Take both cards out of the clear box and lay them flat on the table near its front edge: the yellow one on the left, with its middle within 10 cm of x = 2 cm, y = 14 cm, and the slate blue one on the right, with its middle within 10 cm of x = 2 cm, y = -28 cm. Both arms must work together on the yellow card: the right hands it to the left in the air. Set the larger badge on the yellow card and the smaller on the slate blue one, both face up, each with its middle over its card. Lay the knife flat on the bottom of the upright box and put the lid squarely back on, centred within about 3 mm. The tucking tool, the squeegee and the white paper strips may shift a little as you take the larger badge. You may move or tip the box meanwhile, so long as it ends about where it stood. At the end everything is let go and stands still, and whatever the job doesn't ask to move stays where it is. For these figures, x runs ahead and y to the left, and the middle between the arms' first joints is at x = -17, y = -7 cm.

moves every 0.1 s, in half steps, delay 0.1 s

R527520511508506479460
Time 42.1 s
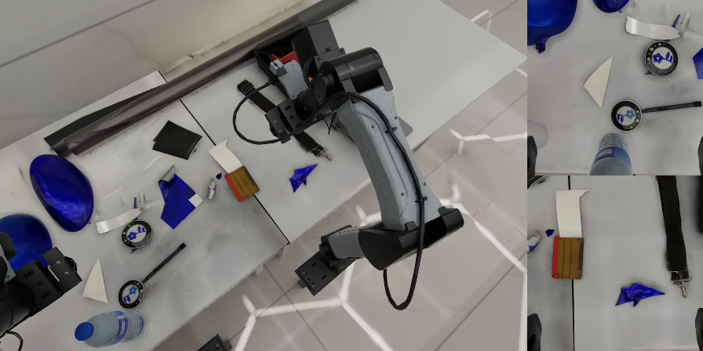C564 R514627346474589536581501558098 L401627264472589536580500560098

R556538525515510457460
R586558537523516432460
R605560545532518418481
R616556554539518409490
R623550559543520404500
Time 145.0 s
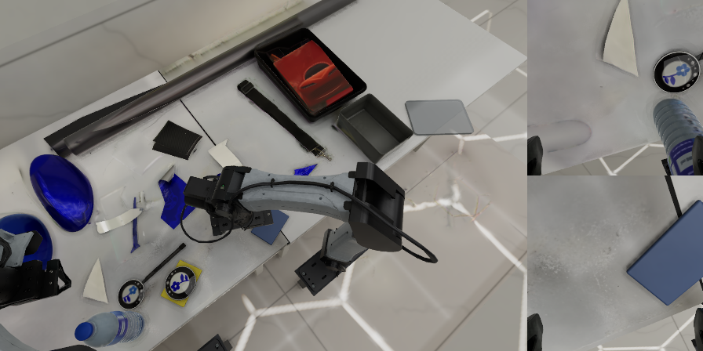C564 R483678302501600506597497524088 L385654263500600499597501523091

R399498468491396513460
R398498466493396514472
R397496465494394516481
R399496464494394516494
R397496465495394518500
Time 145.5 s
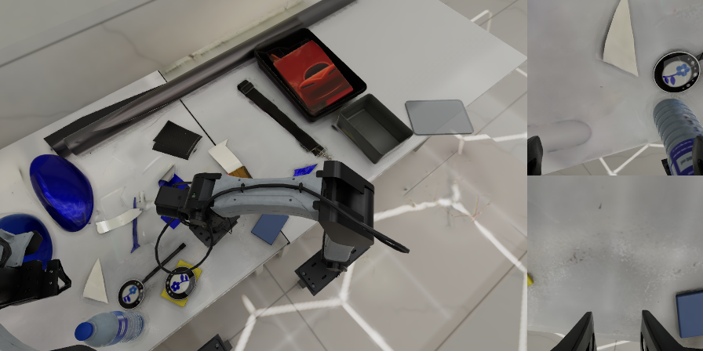C564 R469678297495600501570502571031 L385654263500600499597501523091

R397498465495394518500
R399500464496394520500
R400500461496394520500
R400500461497394521500
R401498458497394521500
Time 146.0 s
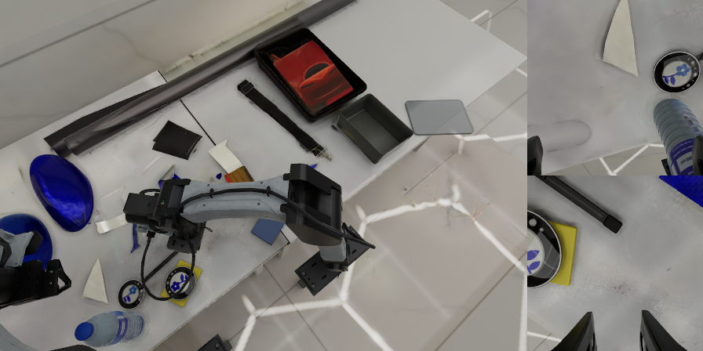C564 R451677291489599496510506599030 L385654263500600499597501523091

R403500459497394521500
R407502458497394521500
R414516459497398521500
R423532459498404519500
R447546468495430513500
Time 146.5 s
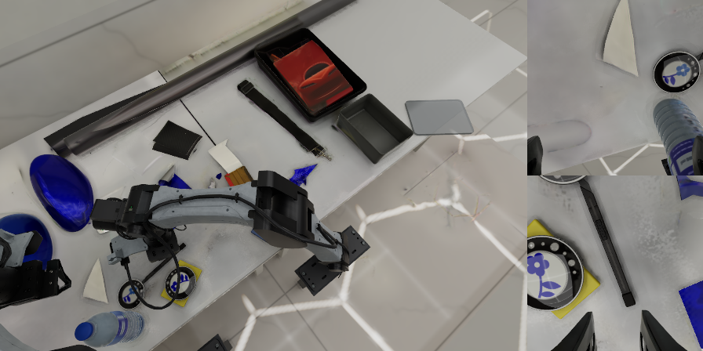C564 R434677286483598489452502588030 L385654263500600499597501523091

R464552475494456510500
R476536482494474510500
R480524485493484508500
R480516485492490506500
R480512485492492506500
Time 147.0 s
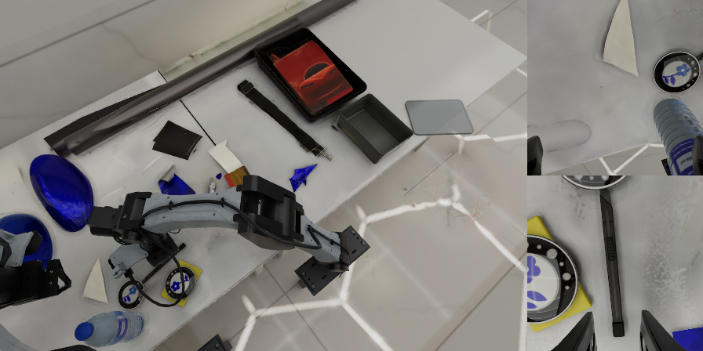C564 R431683284484598486434500575030 L385654263500600499597501523091

R482512486492492506500
R482514486491494504500
R488514488491494504500
R491512491494496501500
R496504495
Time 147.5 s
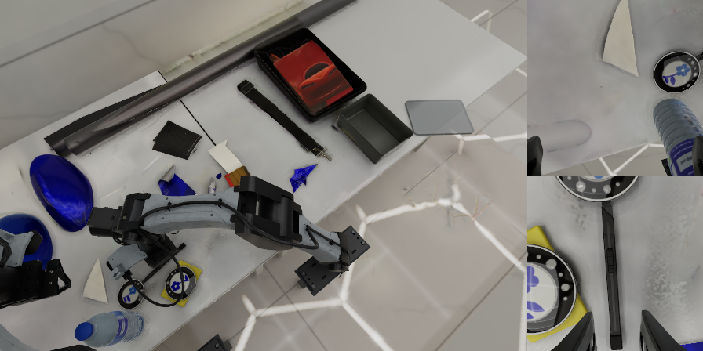C564 R429684283482597483432500573030 L385654263500600499597501523091

hold
hold
hold
hold
hold
